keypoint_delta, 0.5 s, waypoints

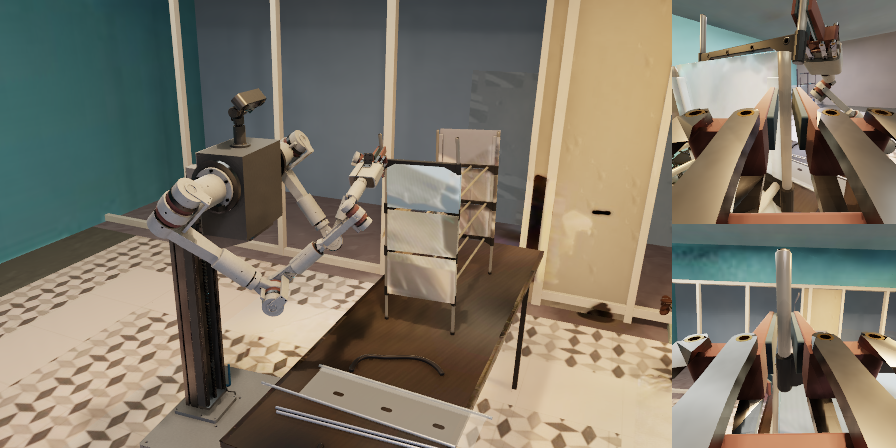R 148 442 1912, 36 -31 88, 91 -6 -40, 12. L 174 545 2009, 8 -14 -99, -99 5 -9, 13. Camera 1114, 0 34 94, 100 0 0

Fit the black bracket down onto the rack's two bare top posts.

R509467550508498495486499505 L500500500513499501488500499
